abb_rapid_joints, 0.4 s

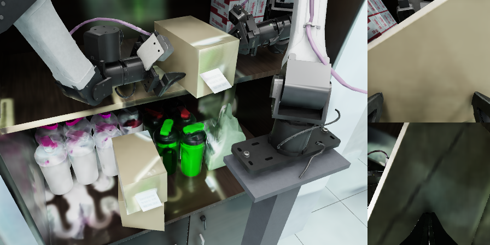R joints -35 137 88 -89 -67 -84, 345 -361 522, 28 92 -26, 46 -37 -81, 0. L joints -51 149 82 62 26 31, 336 -219 501, 22 -97 -7, -86 -16 -49, 85. Camera -287 29 830, 72 -33 -61, -40 -92 3
T_ROB_R: MoveAbsJ [-34.6,137.3,87.6,-89.3,-66.8,-84.4], vmax, fine, tool0;
T_ROB_R: g_MoveTo 0.0;
T_ROB_L: MoveAbsJ [-50.6,148.6,82.4,61.7,26.4,31.5], vmax, fine, tool0;
T_ROB_L: g_MoveTo 85.0;

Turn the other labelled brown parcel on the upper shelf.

T_ROB_R: MoveAbsJ [-34.3,134.4,81.2,-87.5,-68.0,-81.2], vmax, fine, tool0;
T_ROB_L: MoveAbsJ [-50.3,152.3,85.5,72.8,33.8,26.6], vmax, fine, tool0;
T_ROB_L: g_MoveTo 84.5;
